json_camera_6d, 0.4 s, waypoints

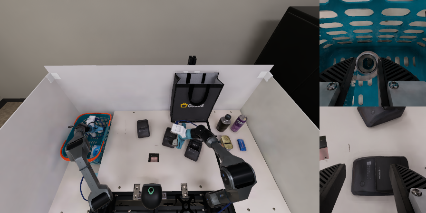R 78 193 878, -61 26 75, 29 -81 52, 61. L -521 189 1146, 6 15 99, 100 3 -7, 26. Camera 1063, 0 -64 -76
{"right": {"position": [0.078, 0.193, 0.878], "rotation": [-0.741, -0.527, -0.416, 0.286, -0.808, 0.515], "gripper": 0.061}, "left": {"position": [-0.521, 0.189, 1.146], "rotation": [0.040, -0.988, 0.151, 0.997, 0.030, -0.068], "gripper": 0.026}}

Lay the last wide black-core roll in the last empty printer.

{"right": {"position": [0.078, 0.194, 0.878], "rotation": [-0.741, -0.527, -0.416, 0.286, -0.808, 0.515], "gripper": 0.062}, "left": {"position": [-0.511, 0.112, 0.977], "rotation": [-0.088, -0.996, 0.001, 0.996, -0.088, -0.033], "gripper": 0.000}}
